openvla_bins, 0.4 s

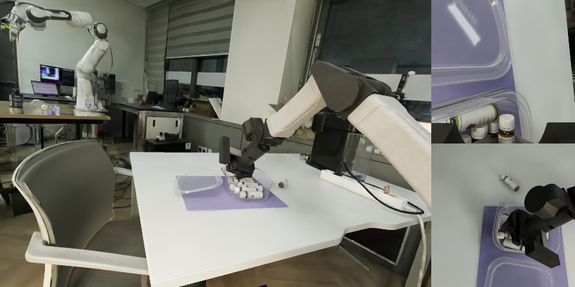R 91 113 800, -47 51 72, 1 -81 59, 33. Camera 307, 12 -97 -20

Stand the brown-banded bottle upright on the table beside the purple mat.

127 125 132 129 129 129 115
